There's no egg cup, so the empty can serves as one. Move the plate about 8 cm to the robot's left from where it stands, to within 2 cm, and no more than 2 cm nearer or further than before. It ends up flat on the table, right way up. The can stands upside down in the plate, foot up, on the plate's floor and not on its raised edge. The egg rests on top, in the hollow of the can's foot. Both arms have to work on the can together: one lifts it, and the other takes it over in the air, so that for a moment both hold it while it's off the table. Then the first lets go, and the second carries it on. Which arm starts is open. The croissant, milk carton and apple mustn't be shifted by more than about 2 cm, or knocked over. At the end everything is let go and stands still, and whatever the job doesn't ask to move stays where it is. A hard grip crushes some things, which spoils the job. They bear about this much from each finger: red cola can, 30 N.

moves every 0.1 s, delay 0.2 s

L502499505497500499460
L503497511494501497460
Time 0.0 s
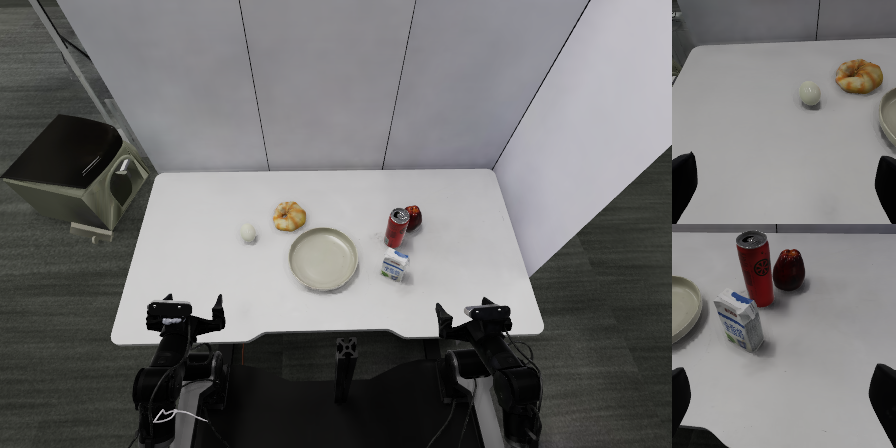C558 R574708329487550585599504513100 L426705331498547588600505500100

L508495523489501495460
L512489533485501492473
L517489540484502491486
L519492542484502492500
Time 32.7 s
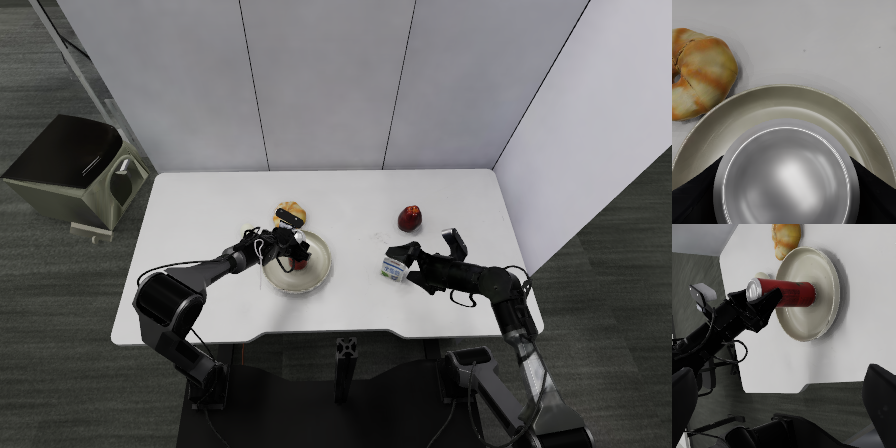C558 R539695347433557548556581482092 L477738385531580552586500449057

L497501501
L497501501
L497501500
L498501500
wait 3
L499501500499500500529
L499501499499500500529
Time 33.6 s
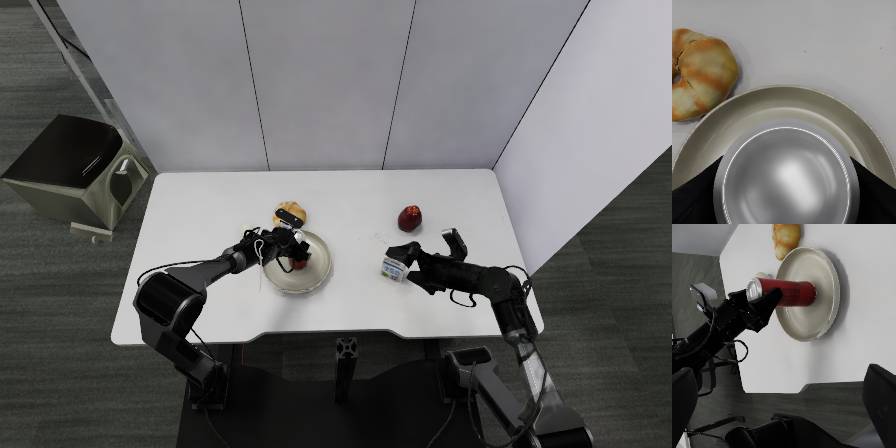C558 R539695347433557548556581482092 L477738385531579552586500449057

L500501499499500500518
hold
hold
hold
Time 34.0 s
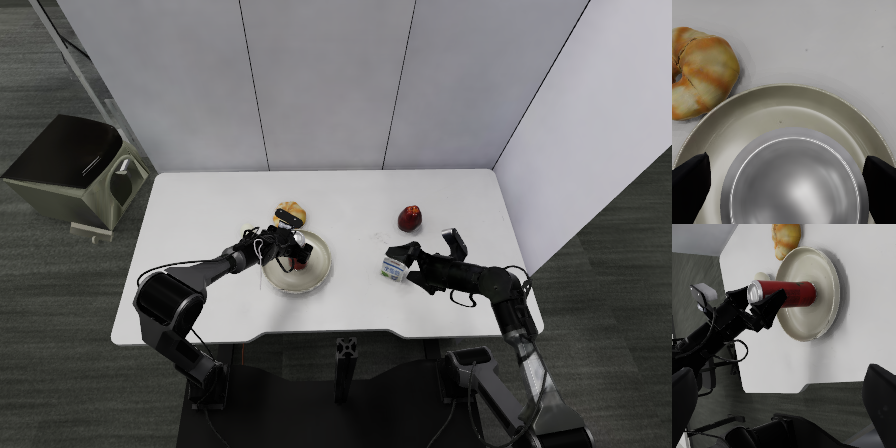C558 R539695347433557548556581482092 L477738385531580552586500449084

hold
L498491496
L495483492
L488467485501499500495
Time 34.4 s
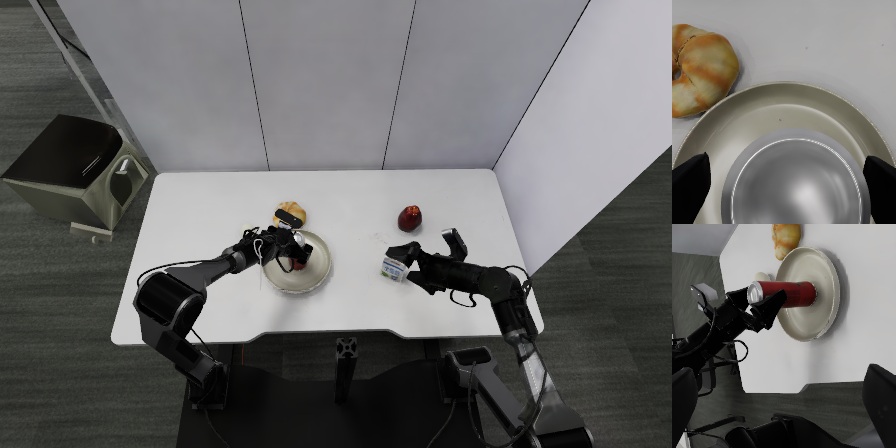C558 R539695347433557548556581482092 L476739384530580551586500450084

L484454480501498499495
L477460487498492500494
L473470498496487500495
L470481511494481500500
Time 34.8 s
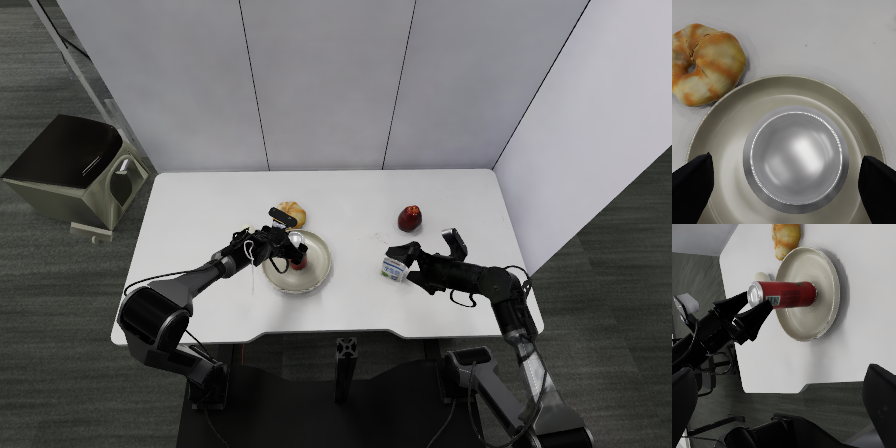C558 R539695347433557548556581482092 L472729379529581550587499451079

L467487519493479501500
L466491523493477501500
L466495524492477502500
L466500524492476502500
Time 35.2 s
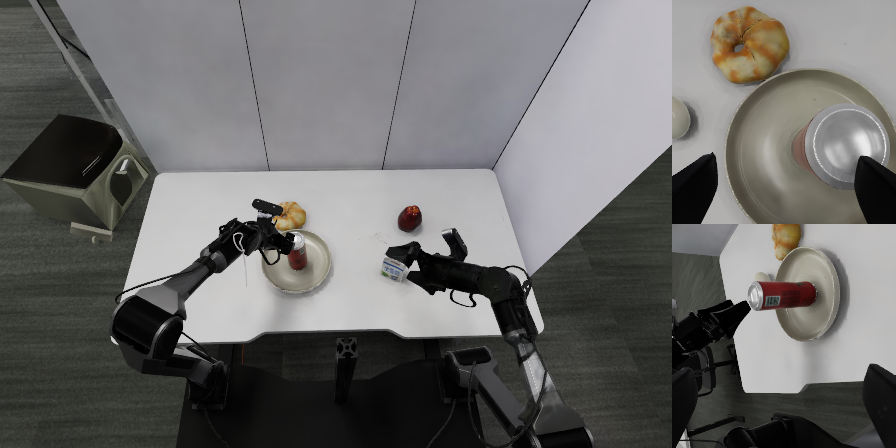C558 R539695347433557548556581482092 L463725382519585549595497469076

L465503524491476502500
L467514523492479501500
L470522521494482501500
L474525518495485501500
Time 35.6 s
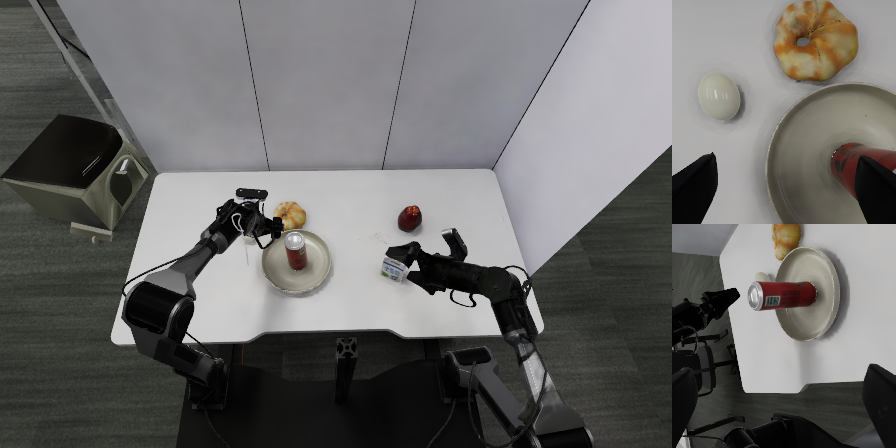C558 R539695347433557548556581482092 L451727390503591541600497498076

L477525518497486502500
L481521518499488501500
L484518518500490501500
L487514516500492501500
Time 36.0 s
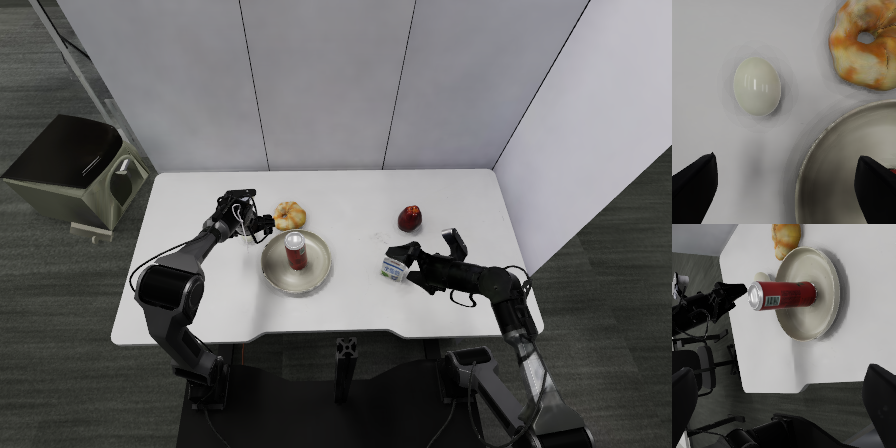C558 R539695347433557548556581482092 L444736393496594533599499513076

L489510515501494500500
L492505512502496500500
L494503512502497500500
L495502511502497500500
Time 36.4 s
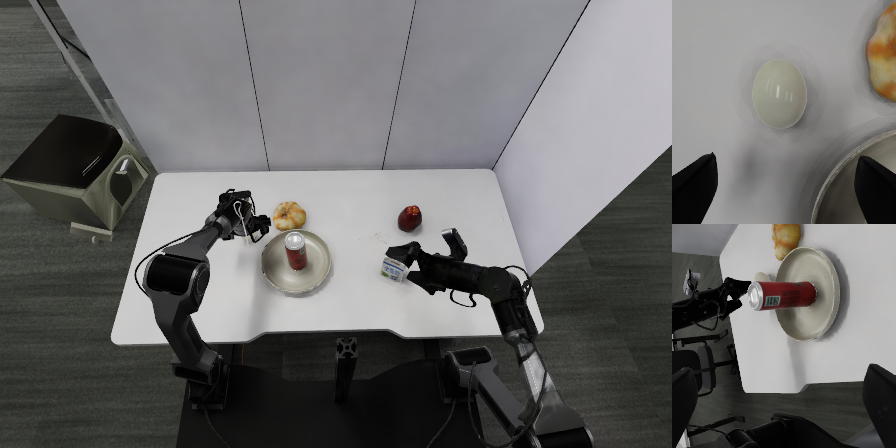C558 R539695347433557548556581482092 L439743396493595529598501522076

L495502511502497500500
L495502510502497501500
L495501511503497501500
L495501511503497501500
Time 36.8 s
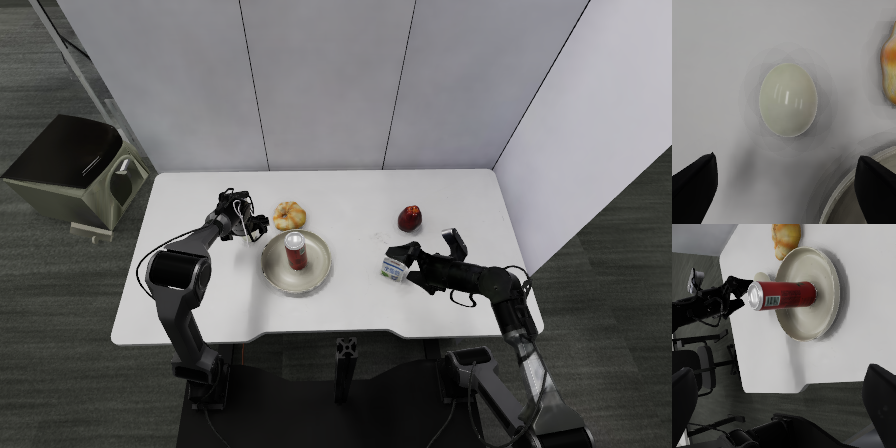C558 R539695347433557548556581482092 L438746397492596527597501525076

L496500510503498500500
L497498509503499500500
L498496508503499500500
L500495507503500500500
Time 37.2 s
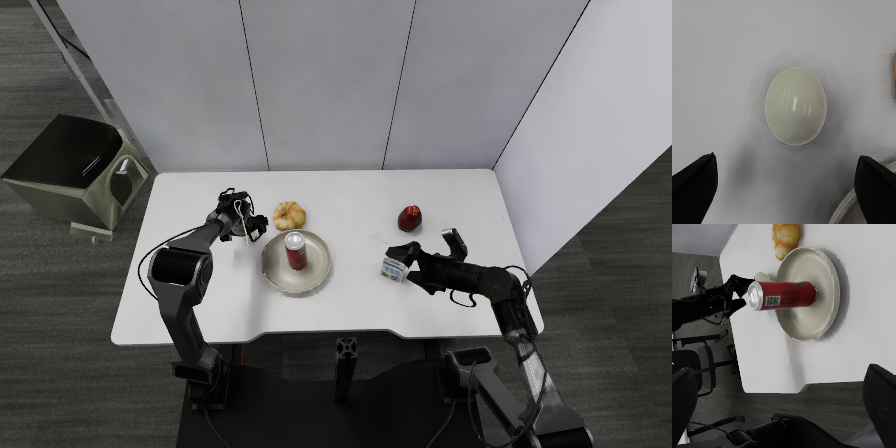C558 R539695347433557548556581482092 L437748397490596527596502527076

L500495507503500500500
L500495507503500500500
L500495506
L500497504
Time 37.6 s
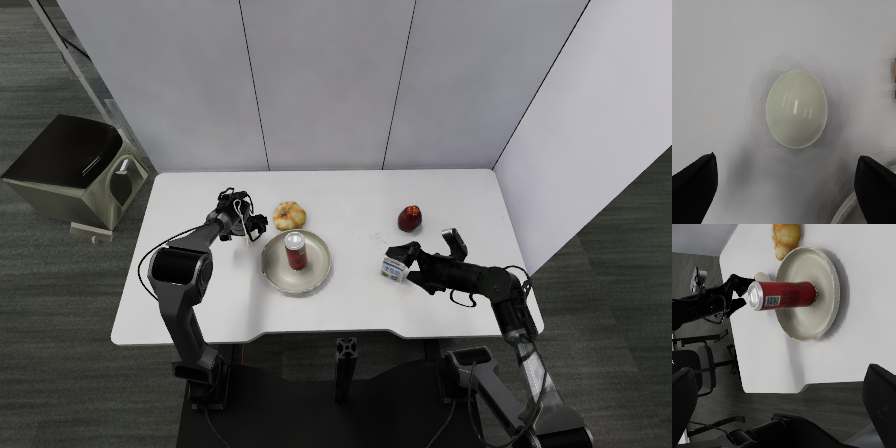C558 R539695347433557548556581482092 L437747398490596528596502528076

L499498502
hold
hold
hold
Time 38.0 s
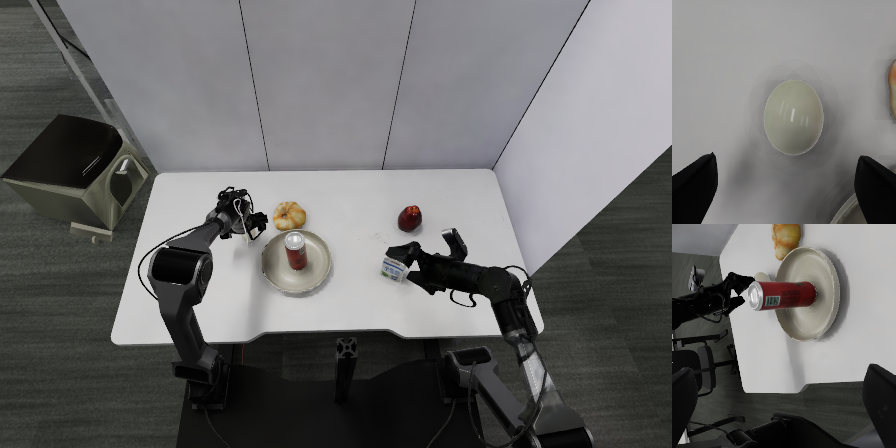C558 R539695347433557548556581482092 L437747399490595529596501528076

hold
L500504504500500500495
L500508507500501500495
L500517512501501500494
L500523514500502501494
L500521512500501501494
L499519509500501500494
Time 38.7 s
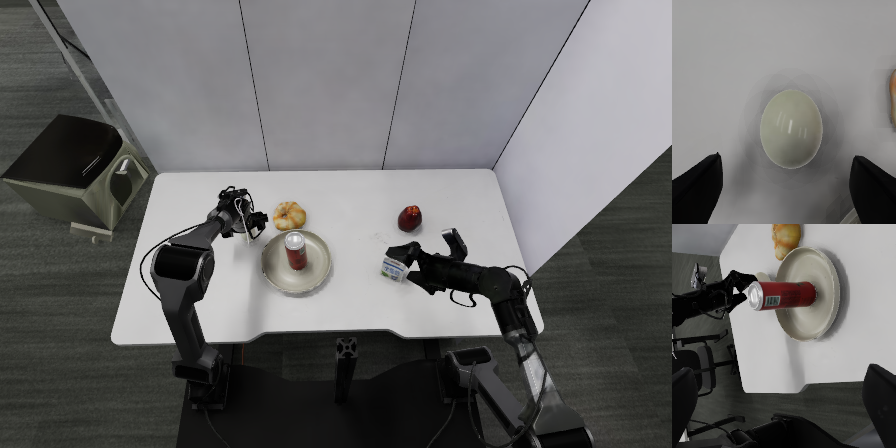C558 R539695347433557548556581482092 L437751403490595530596501527068

L499516507
L499514506
L499512505
L499510504
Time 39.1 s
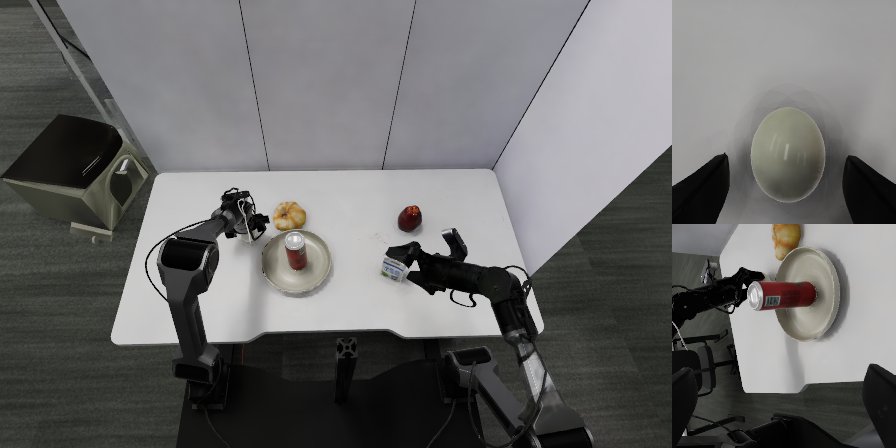C558 R539695347433557548556581482092 L436756405491595530596501526063

L500508503
L500508502
L500508502
L499509503
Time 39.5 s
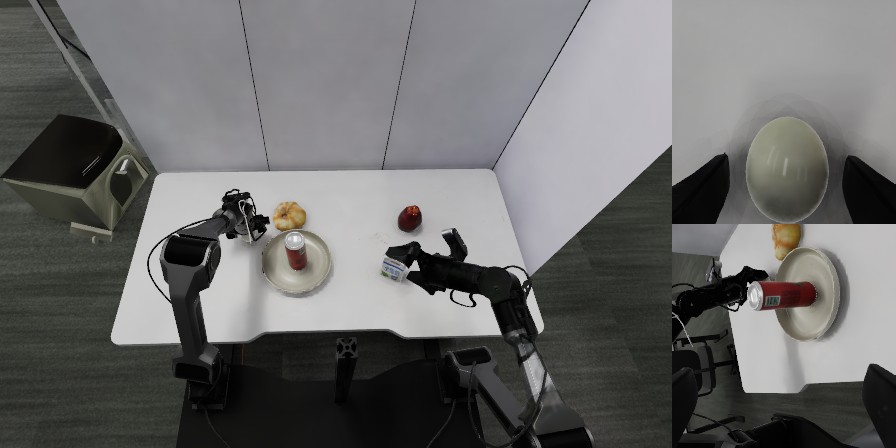C558 R539695347433557548556581482092 L436759406491595530597501526063

L499507502
L499504501500500500495
L500502500500500500495
L500501500500500500494
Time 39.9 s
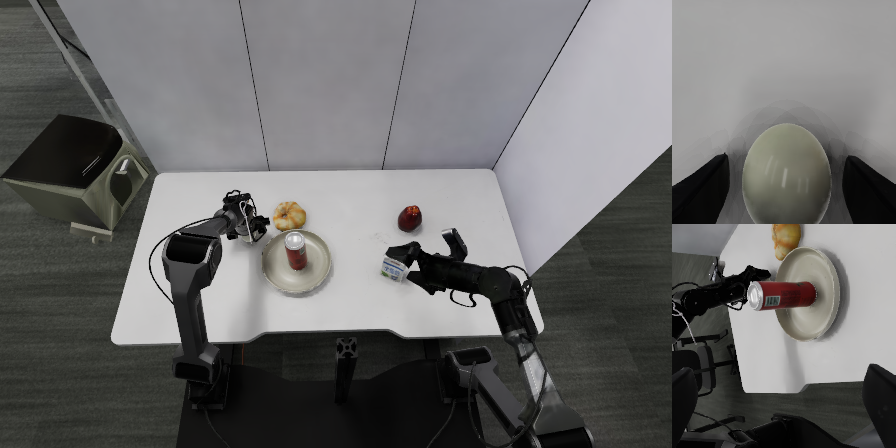C558 R539695347433557548556581482092 L436761407491595530597501526062

L500501499500499500494
L500502499500499500494
L500502499500500500494
L501502499499500500494
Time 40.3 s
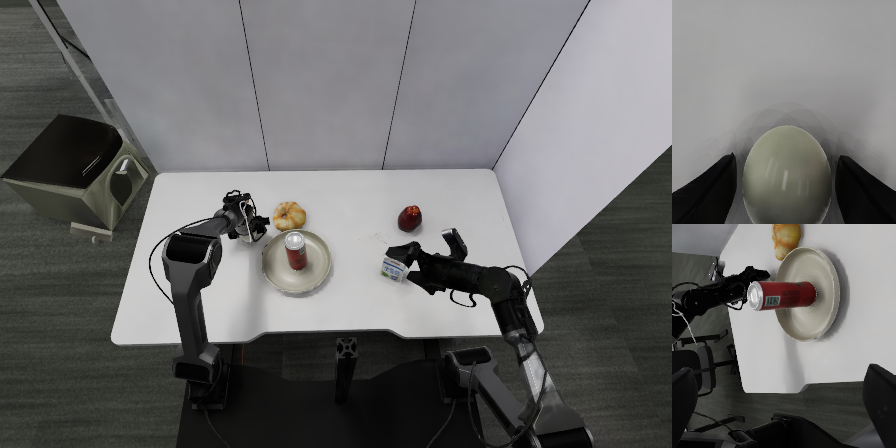C558 R539695347433557548556581482092 L436761407491595531596501526053

L501502498499500500494
L500501498499500500494
L500501499499500500494
L500501498499500500495
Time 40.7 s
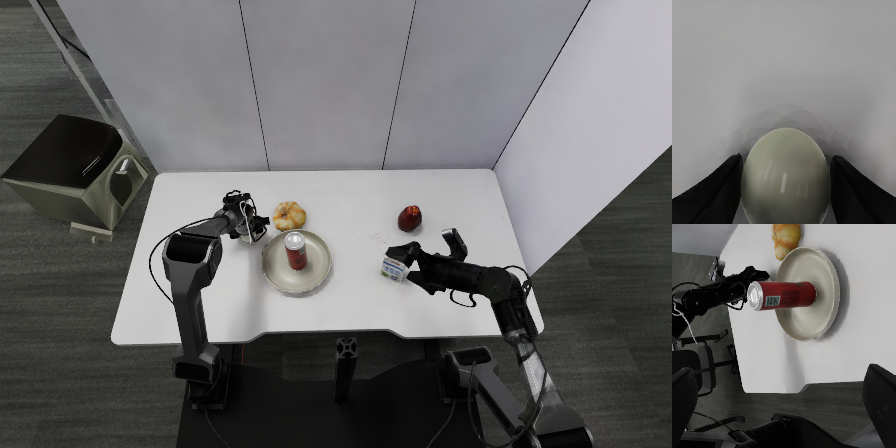C558 R539695347433557548556581482092 L436761407491595531596501527047

L500501499499500500495
L500501499499500500507
hold
hold
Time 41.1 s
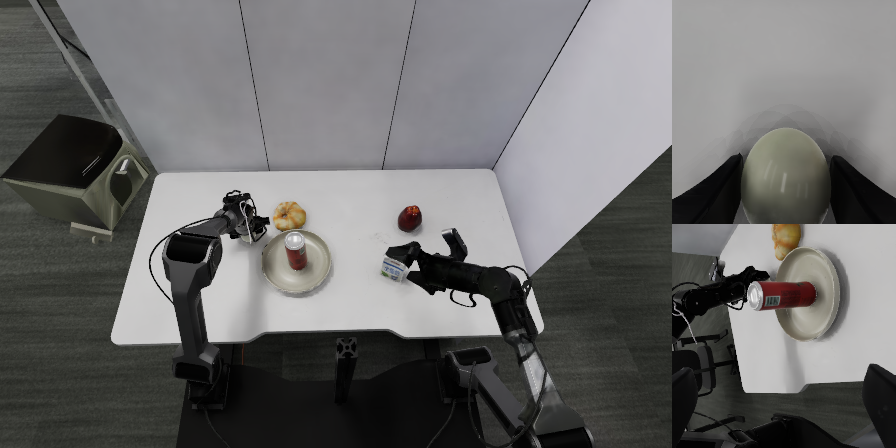C558 R539695347433557548556581482092 L436761407491595531596501527046

hold
L500493499
L501485499
L506468495501505500500
L511451493502509500500
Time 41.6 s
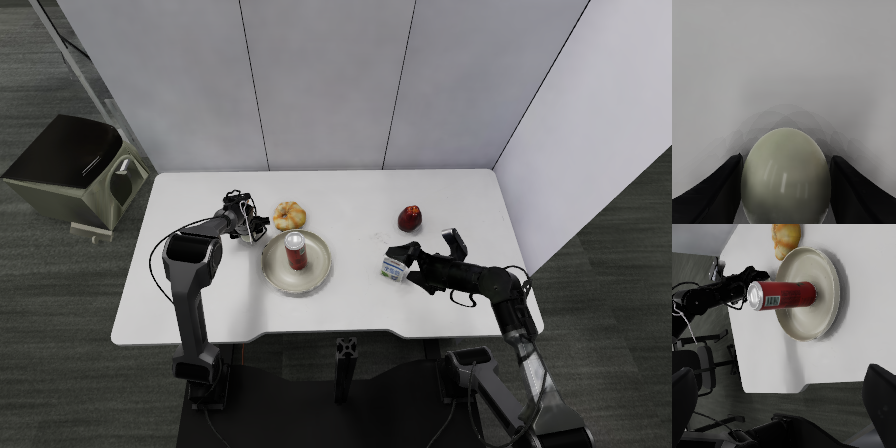C558 R539695347433557548556581482092 L436761407490595530596501526046

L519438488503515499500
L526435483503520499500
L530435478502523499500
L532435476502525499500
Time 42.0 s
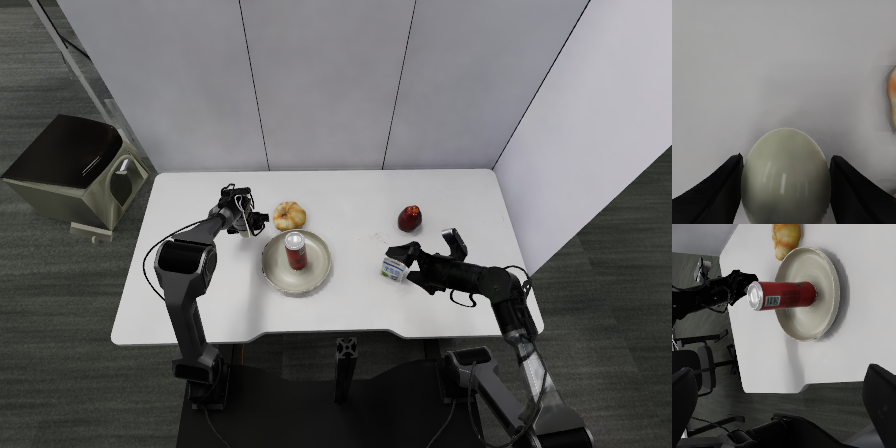C558 R539695347433557548556581482092 L438748404493595529599502517045

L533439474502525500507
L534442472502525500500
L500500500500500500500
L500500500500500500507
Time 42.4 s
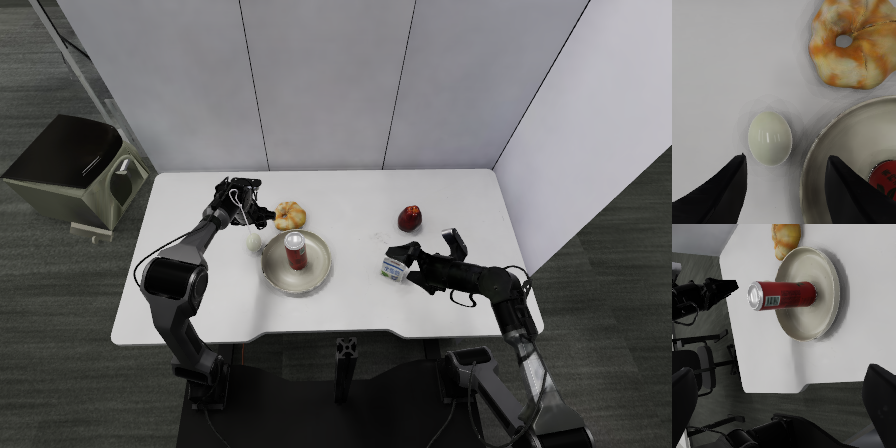C558 R539695347433557548556581482092 L447729396502595530600501491042

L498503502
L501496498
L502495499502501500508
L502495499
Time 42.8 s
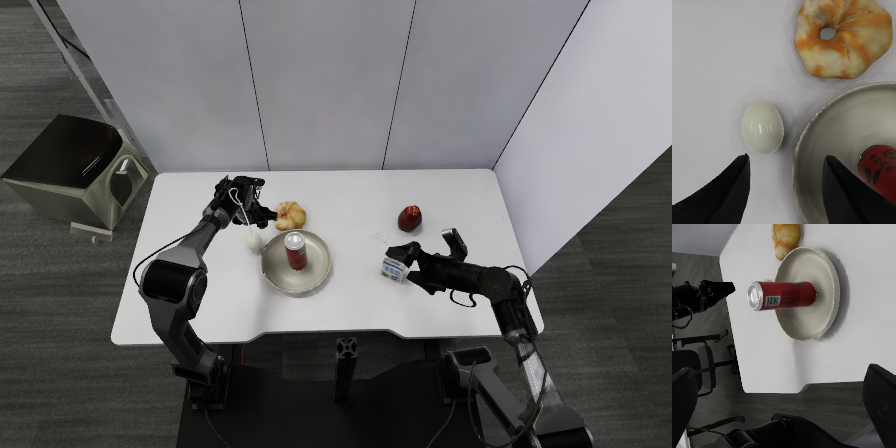C558 R539695347433557548556581482092 L448728395503596529599501489039

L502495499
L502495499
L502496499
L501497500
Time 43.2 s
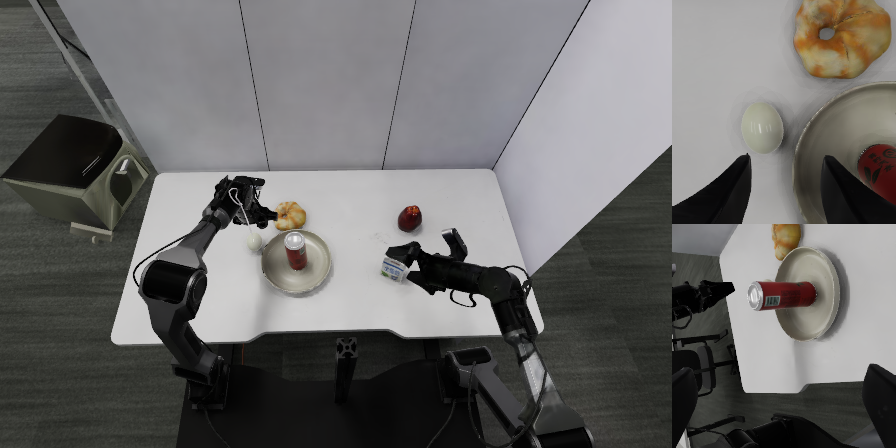C558 R539695347433557548556581482092 L449728395503596529599501488037

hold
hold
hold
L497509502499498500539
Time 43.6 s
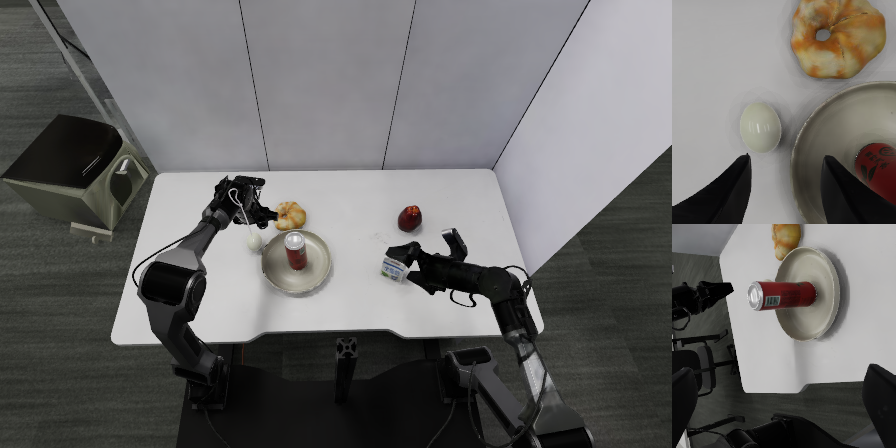C558 R539695347433557548556581482092 L449727395503595530599501488037

L494517503497495500539
L491526503495492500525
L488531503494490500506
L488531502494490500500
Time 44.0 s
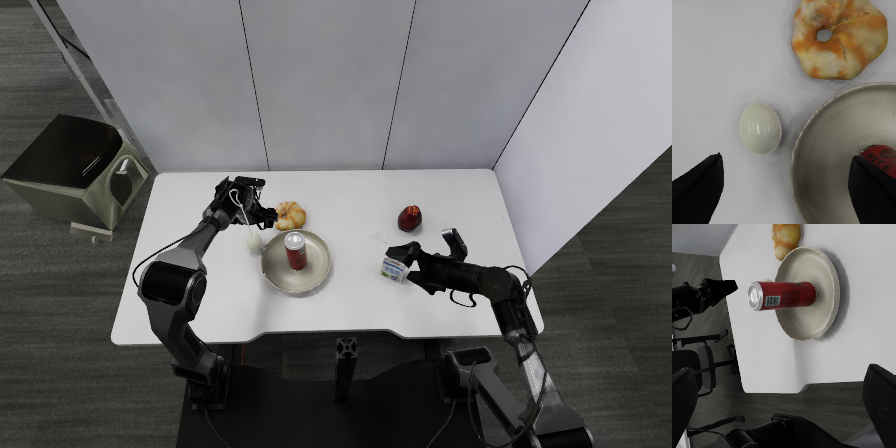C558 R539695347433557548556581482092 L449729395503596529599500489072

L488527502495491500500
L490522503496492500500
L492516502497494500500
L493514502497494500500
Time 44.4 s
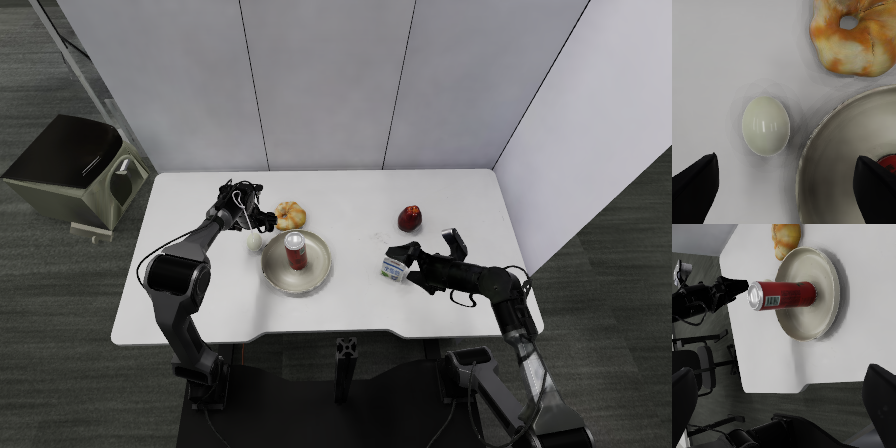C558 R539695347433557548556581482092 L447737395500597525600500497075

L493513501497495500500
L493514501496495500500
L492514501496495500500
L492515500497495500500
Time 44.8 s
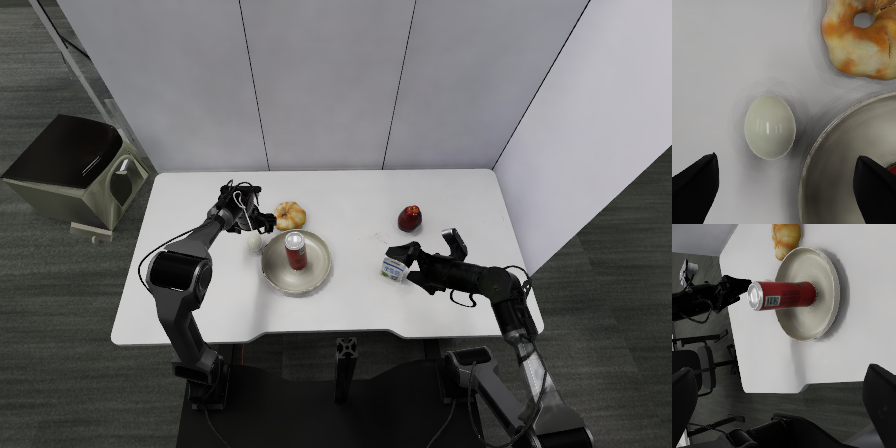C558 R539695347433557548556581482092 L445740396499597523600500502075

L493513501497495500500
L495510501498496500500
L495508500498497500500
L496506501
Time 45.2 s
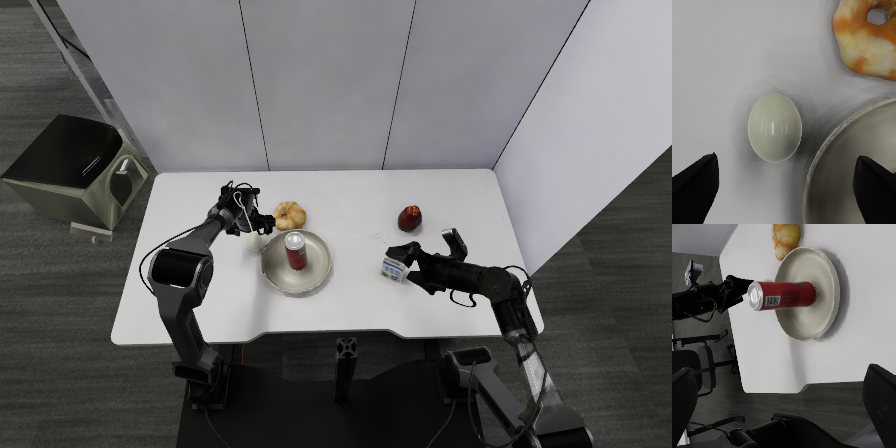C558 R539695347433557548556581482092 L444743396499598521600500504075

L496505500
L496505500
L496505500
L496505500
L498503500
hold
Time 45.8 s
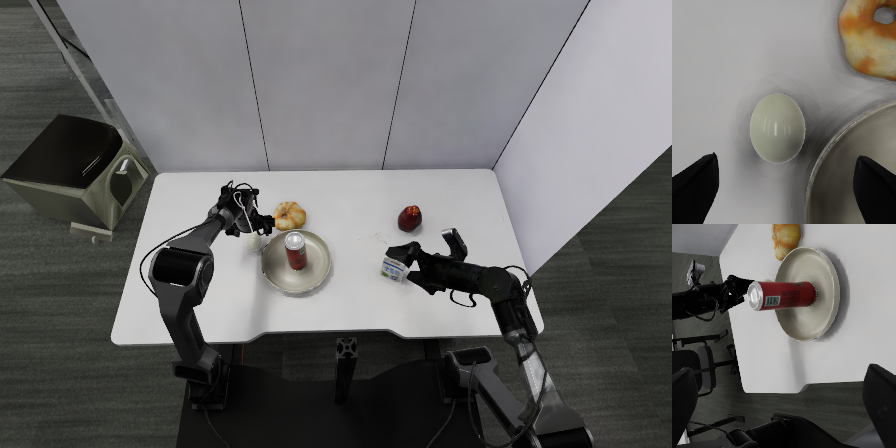C558 R539695347433557548556581482092 L444743396498598520600500506075

hold
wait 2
L499505501500499500495
L498511502499499500495
L497522503499499500493
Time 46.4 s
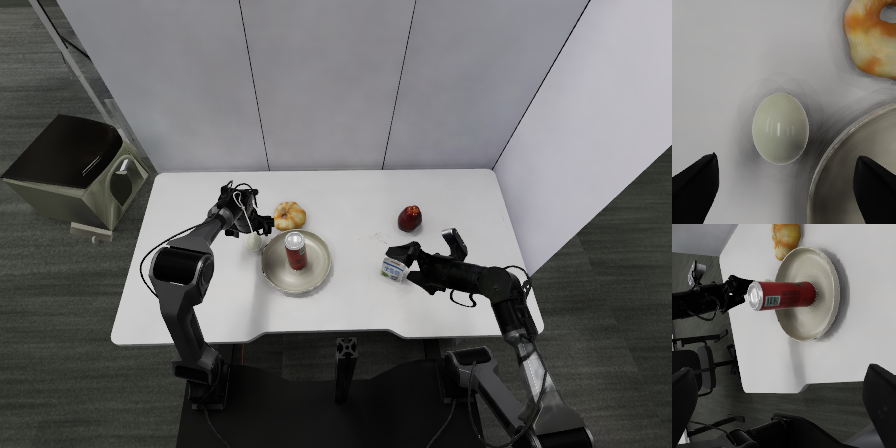C558 R539695347433557548556581482092 L443744396498598519600500507074

L497528504499499500493
L497525503499499500493
L498521504
L499517504
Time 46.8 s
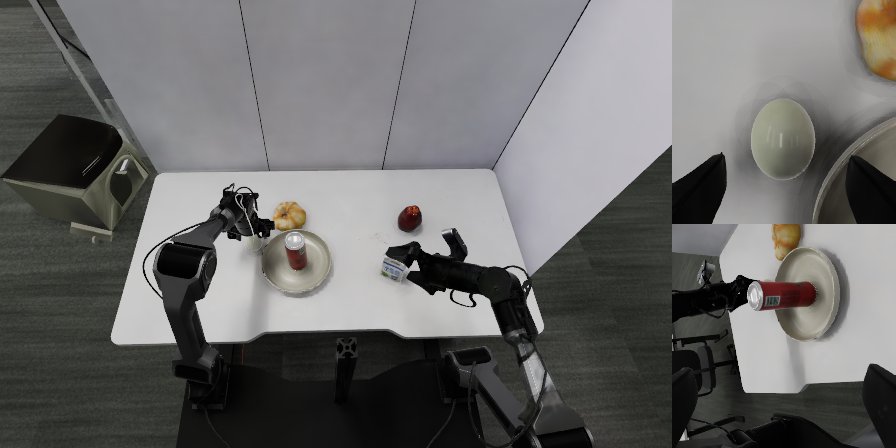C558 R539695347433557548556581482092 L443751397498598518600501508065

L499515504
L499513503
L499511502
L499508501
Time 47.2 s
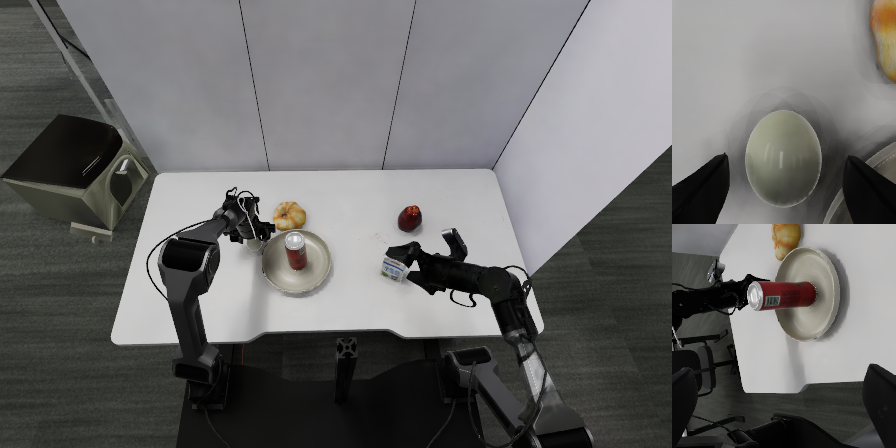C558 R539695347433557548556581482092 L442757398498598518600500509063

L499508501
L499508501
L499509501
L499507500
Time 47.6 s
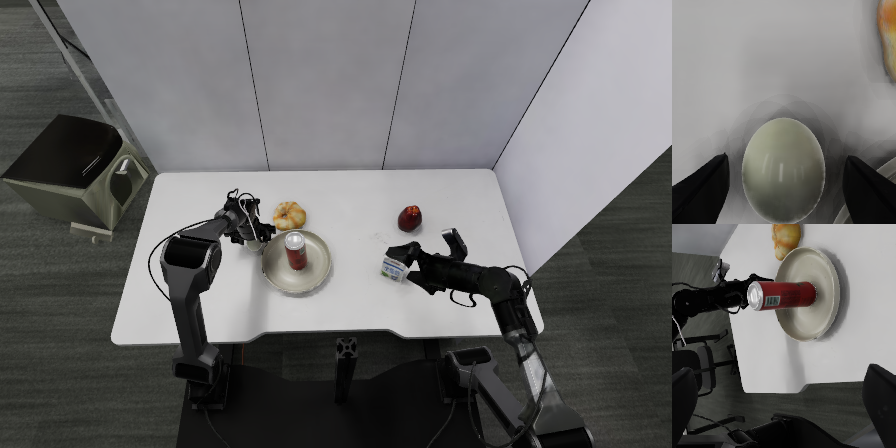C558 R539695347433557548556581482092 L442760398498598518600500509063

L499504500500500501495
L499502500500500501495
L499501500500500500493
L500500500500500500493
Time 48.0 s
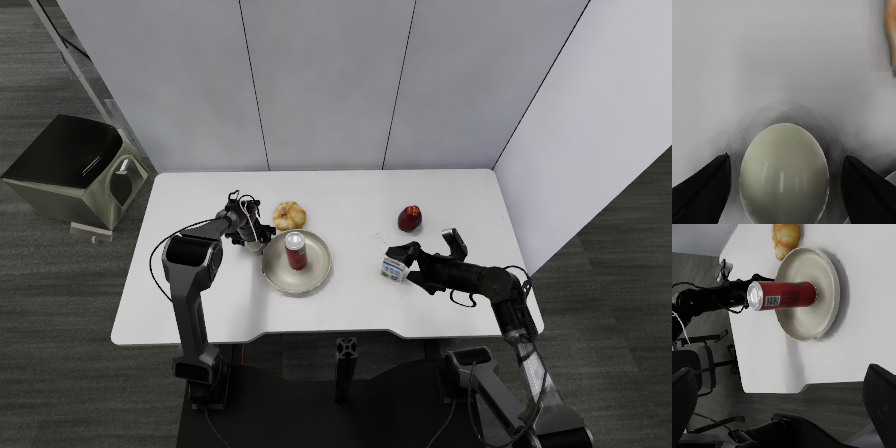C558 R539695347433557548556581482092 L442761399498598518600501509060

L500500500500501500493
L500500500500501500493
L501500500500501500493
L501500500500500500493
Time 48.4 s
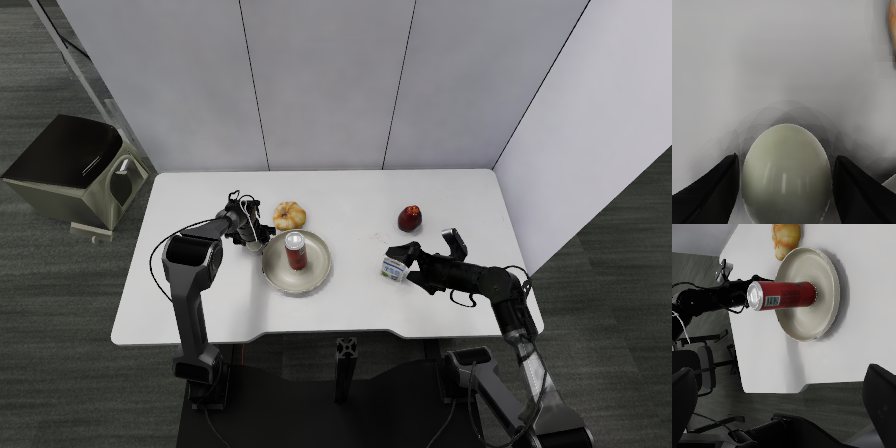C558 R539695347433557548556581482092 L442761399498598518600501509050

L500500500500500500493
L500500500500500500495
L500500500500500500495
L501500500500500500506
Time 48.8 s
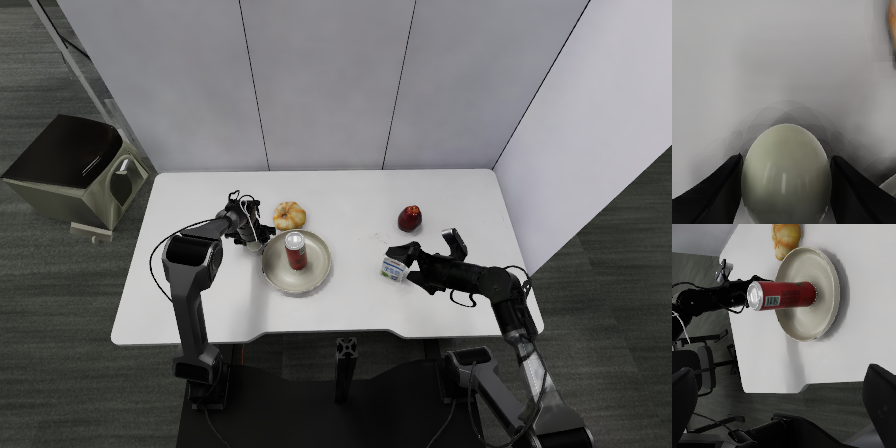C558 R539695347433557548556581482092 L442761399498598518600501509046

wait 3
L500492500
L500483499
L505465495501504500500
L510446493503508500500
L518433489505514499500
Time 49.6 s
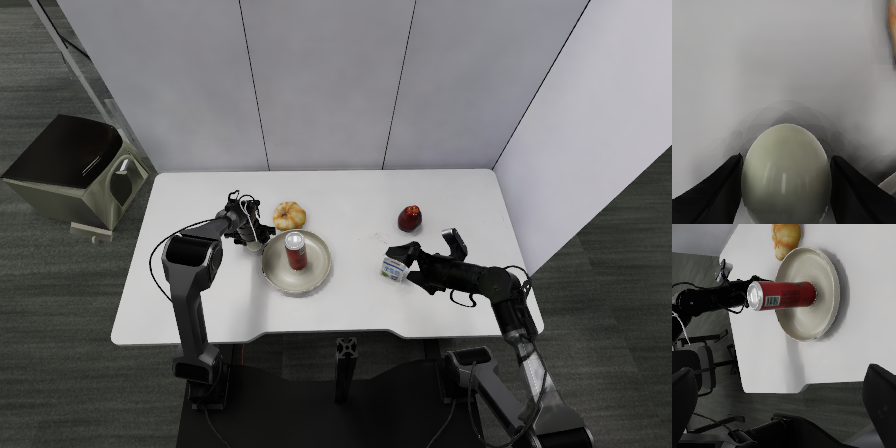C558 R539695347433557548556581482092 L441759398497598517600501509046

L525429484505518498500
L529429480505520498500
L529429478505521498500
L534437474505522498500
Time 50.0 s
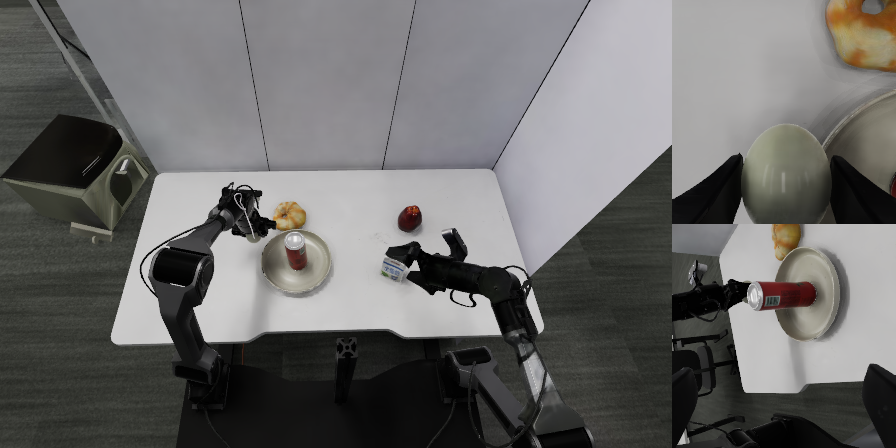C558 R539695347433557548556581482092 L446741395500598521600501495046

L537445470505523498500
L538463469504520498500
L534477472503516499500
L528487477503513499500
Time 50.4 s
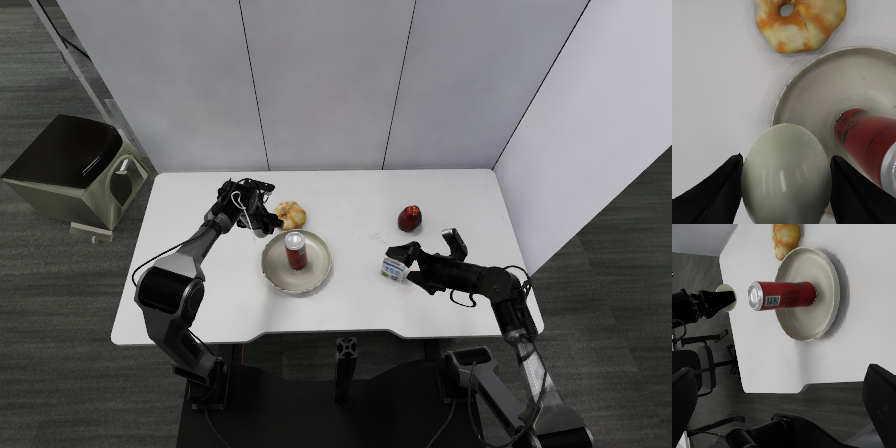C558 R539695347433557548556581482092 L456723387508596525596500472046

L522493479502510499500
L516494483501508500500
L512494489502506499500
L510494491502505499500
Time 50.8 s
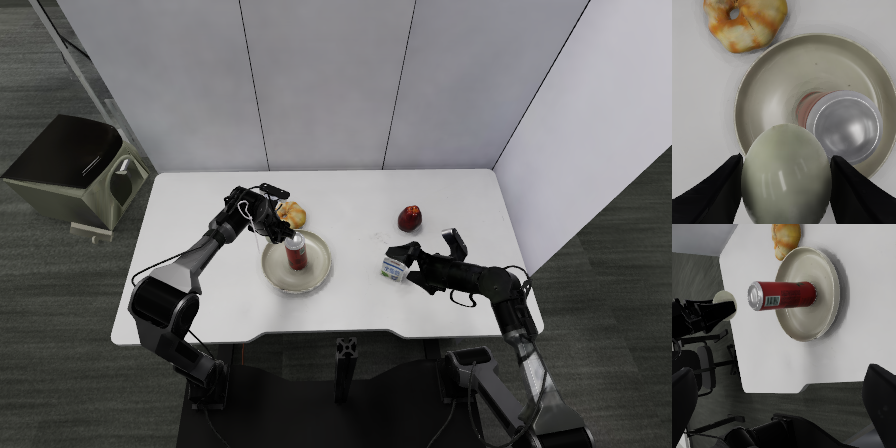C558 R539695347433557548556581482092 L465720381512596526591500459046

L509495491502505499500
L510494491502505499500
L510494492502504499500
L510494492502504499500
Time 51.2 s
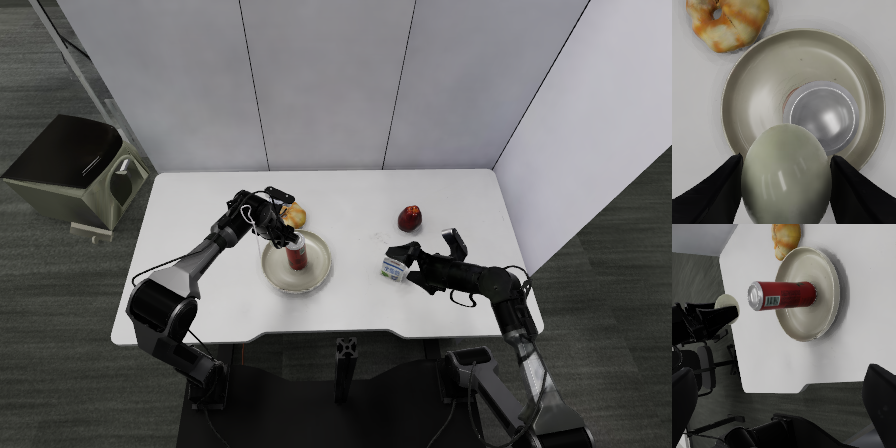C558 R539695347433557548556581482092 L468719378514596526589500454046

L509495492502504499500
L507495494502503499500
L505495496502502499500
L503495498
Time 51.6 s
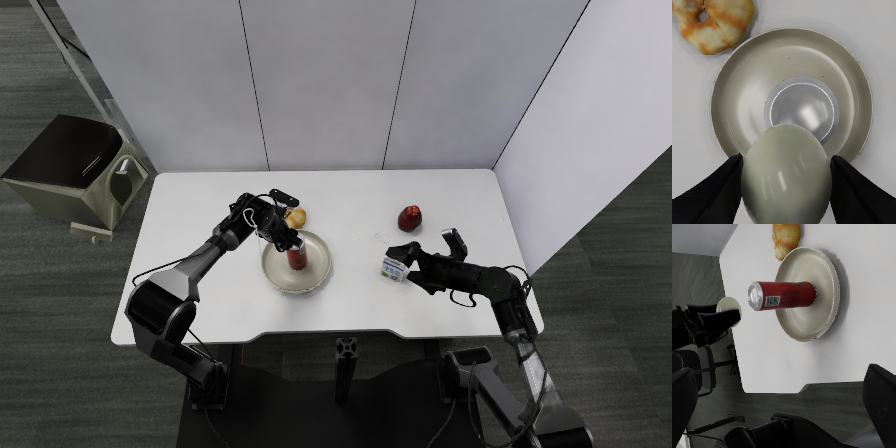C558 R539695347433557548556581482092 L470719376515595526587500451046

L502495498
L502495498
L502495498
L502496499
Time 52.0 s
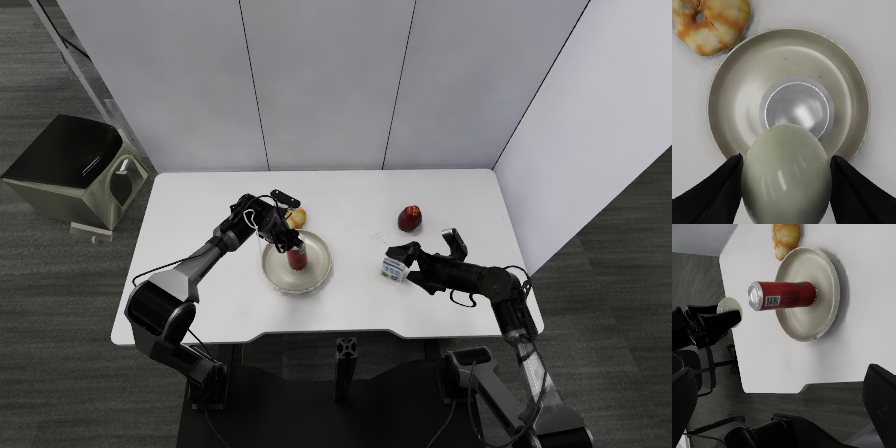C558 R539695347433557548556581482092 L470719376515595526587500451046

L501498499
hold
hold
hold
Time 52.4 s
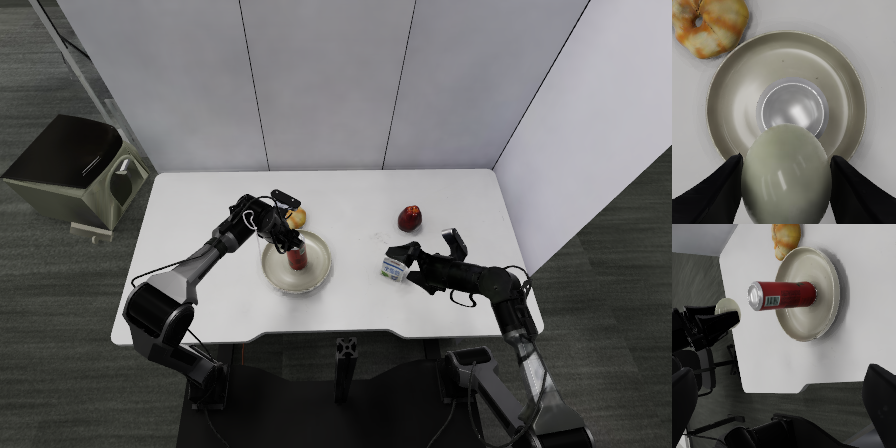C558 R539695347433557548556581482092 L471718375516595527587500450046

hold
L503502504
L506504509
L510507513
L512508516
L512508516
L510506514
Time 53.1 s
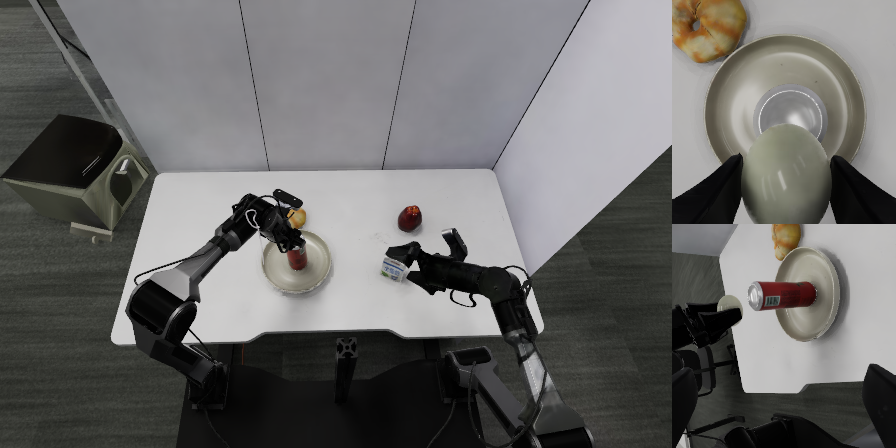C558 R539695347433557548556581482092 L473719377516595527586500449046

L507504511
L505504509
L505506508
L505507508
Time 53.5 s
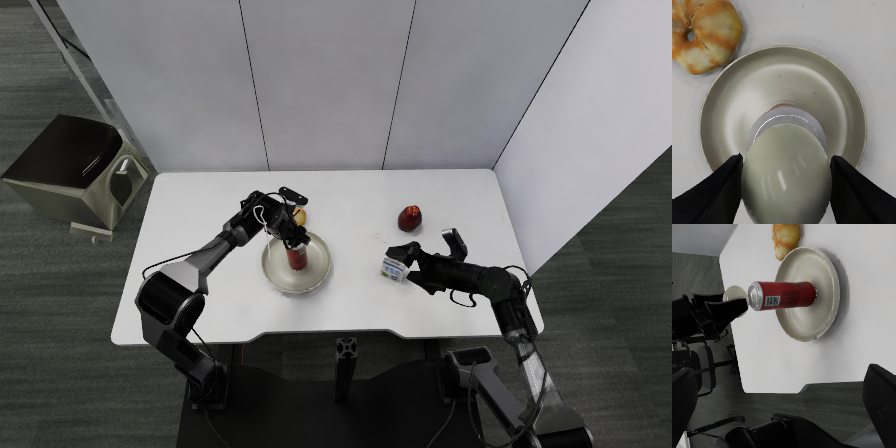C558 R539695347433557548556581482092 L475721380516595527586500449046

L505507507
L504507506
L503506504
L502505503
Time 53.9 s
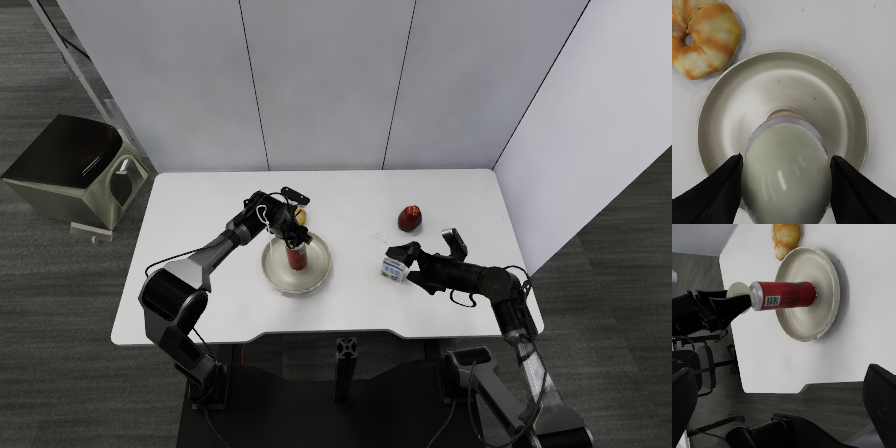C558 R539695347433557548556581482092 L476723381516595527586500449046

L501505502
L500505502
L500505501
L500505501
